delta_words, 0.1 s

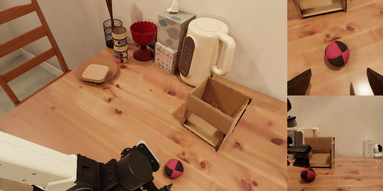R 42 544 235, 62 65 43, 56 1 -83, 79. Camera 622, 0 72 70, 100 0 0

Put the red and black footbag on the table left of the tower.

R right 1 down 1 away 1 tipaway 0 close 1
